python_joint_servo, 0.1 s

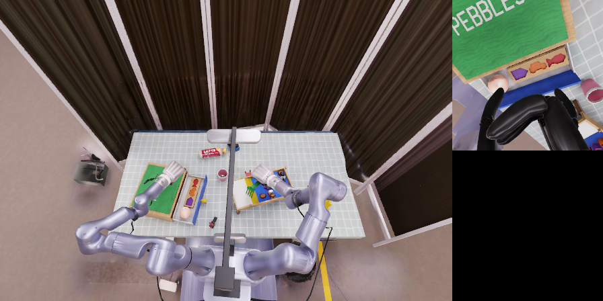R joints 83 -50 -15 -118 -45 41 -31, 397 -152 193, -23 12 -97, 69 72 -8, 15, tips -26 95 104, -48 109 131, -43 80 79, -55 82 65, -70 76 55. L joints -13 -56 -56 -119 1 17 117, 396 281 210, -9 -15 -98, 83 -55 0, 70, tips 32 81 127, 50 136 140, 44 69 83, 55 73 67, 70 70 57. Camera -106 -2 1348, 51 3 -86, 4 -100 -1
right.servo_j([1.453, -0.866, -0.260, -2.052, -0.777, 0.718, -0.549])
right.gripper.move(0.015)
right.move_thumb(-0.026, 0.095, 0.104)
right.move_index(-0.048, 0.109, 0.131)
right.move_middle(-0.043, 0.080, 0.079)
right.move_ring(-0.055, 0.082, 0.065)
right.move_little(-0.070, 0.076, 0.055)
left.servo_j([-0.226, -0.975, -0.973, -2.072, 0.017, 0.301, 2.043])
left.gripper.move(0.070)
left.move_thumb(0.032, 0.081, 0.127)
left.move_index(0.050, 0.136, 0.140)
left.move_middle(0.044, 0.069, 0.083)
left.move_ring(0.055, 0.073, 0.067)
left.move_little(0.070, 0.070, 0.057)

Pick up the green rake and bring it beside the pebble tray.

right.servo_j([1.459, -0.942, -0.245, -2.062, -0.768, 0.796, -0.605])
right.gripper.move(0.000)
right.move_thumb(-0.027, 0.095, 0.104)
left.gripper.move(0.073)
left.move_thumb(0.032, 0.081, 0.126)
left.move_index(0.050, 0.135, 0.140)
